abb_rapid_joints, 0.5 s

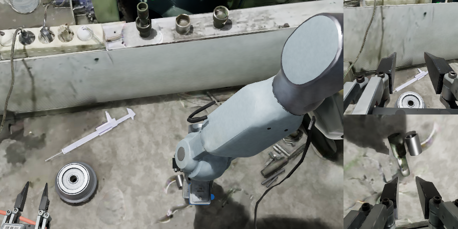R joints 19 91 -121 84 1 -17 -26, 390 -25 78, 20 3 -98, 18 98 7, 23. L joints 93 -17 11 -107 -39 -44 -29, 349 299 288, 94 -26 -21, -27 -96 1, 36. Camera 111 70 1201, 35 -7 -93, -19 -98 0
T_ROB_R: MoveAbsJ [19.1,90.7,-120.7,84.1,0.9,-17.3,-25.8], vmax, fine, tool0;
T_ROB_R: g_MoveTo 23.1;
T_ROB_L: MoveAbsJ [93.3,-17.0,10.8,-106.7,-39.2,-44.4,-29.2], vmax, fine, tool0;
T_ROB_L: g_MoveTo 36.1;

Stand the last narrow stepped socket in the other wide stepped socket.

T_ROB_R: MoveAbsJ [15.9,89.8,-117.9,79.1,-12.4,-5.9,-31.4], vmax, fine, tool0;
T_ROB_R: g_MoveTo 21.9;
T_ROB_L: MoveAbsJ [97.7,-18.7,5.0,-106.7,-39.1,-43.0,-26.9], vmax, fine, tool0;
T_ROB_L: g_MoveTo 37.0;
